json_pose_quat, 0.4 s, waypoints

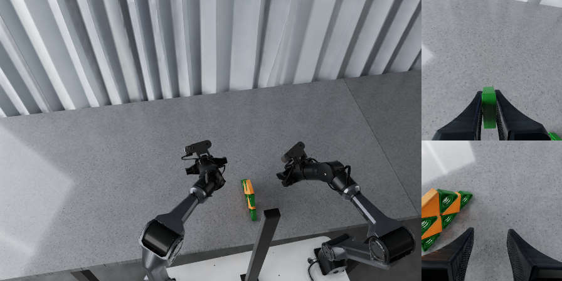R 271 -185 141, 53 37 -76, 53 -85 -5, 40. L 375 87 146, 74 3 -67, 9 -99 6, 13. Camera -319 202 1206, 59 -12 -80, -21 -98 0
{"right": {"position": [0.271, -0.185, 0.141], "rotation": [0.116, -0.904, -0.252, -0.325], "gripper": 0.040}, "left": {"position": [0.375, 0.087, 0.146], "rotation": [0.007, 0.913, 0.055, 0.404], "gripper": 0.013}}

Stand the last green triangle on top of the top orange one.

{"right": {"position": [0.284, -0.194, 0.150], "rotation": [0.143, -0.879, -0.265, -0.369]}, "left": {"position": [0.340, 0.041, 0.152], "rotation": [0.002, 0.917, 0.034, 0.397], "gripper": 0.000}}
